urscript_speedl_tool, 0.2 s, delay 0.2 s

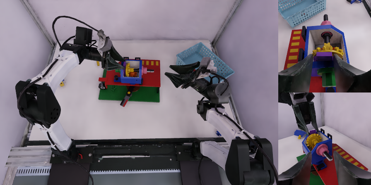R 139 532 386, -81 -29 50, 53 1 85, 39. L -73 583 463, 98 17 -6, -7 7 -100, 34. Camera 837, 1 88 47, 100 -1 0

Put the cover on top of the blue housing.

speedl(in_tool([0.000, 0.000, 0.000, 0.00, 0.00, 0.00]), a=5) # right
rq_move(138) # right
speedl(in_tool([-0.004, 0.002, -0.001, 0.00, 0.00, 0.00]), a=5) # left
rq_move(157) # left
